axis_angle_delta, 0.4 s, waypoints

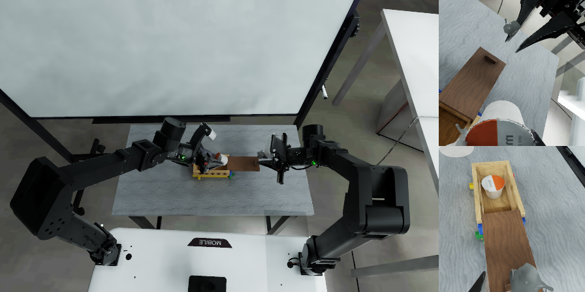R 304 -157 84, 17 83 -54, 99 -16 6, 15. L 275 -10 124, 14 -83 -54, -78 -43 47, 43. Camera -86 -24 817, 51 1 -86, 4 -100 1

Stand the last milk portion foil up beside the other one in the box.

right position: 1.7 -2.4 -3.1; rotation: -0.61 0.35 0.71 14.5; gripper: 0.0
left position: 1.1 0.0 -2.3; rotation: 0.80 0.49 0.34 20.4; gripper: 3.9
